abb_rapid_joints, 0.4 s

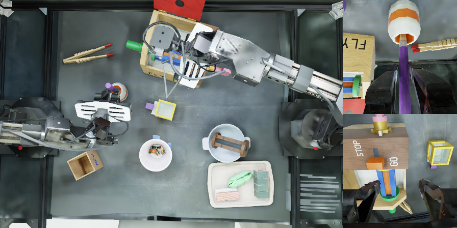R joints -23 9 -7 2 71 -5, 174 -34 206, 8 26 -96, -95 31 0, 64. L joints -6 -6 40 45 64 62, 111 177 121, 63 -9 -77, 6 100 -6, 14. Camera -8 -1 910, 6 0 -100, 1 -100 0
T_ROB_R: MoveAbsJ [-23.5,9.2,-6.8,2.1,70.6,-4.7], vmax, fine, tool0;
T_ROB_R: g_MoveTo 63.8;
T_ROB_L: MoveAbsJ [-6.3,-5.8,39.9,45.1,63.9,62.0], vmax, fine, tool0;
T_ROB_L: g_MoveTo 13.8;

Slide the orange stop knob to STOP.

T_ROB_R: MoveAbsJ [-23.6,8.6,-3.8,2.2,69.3,-5.2], vmax, fine, tool0;
T_ROB_R: g_MoveTo 64.2;
T_ROB_L: MoveAbsJ [-6.3,-3.4,41.8,46.5,61.2,58.7], vmax, fine, tool0;
T_ROB_L: g_MoveTo 0.0;
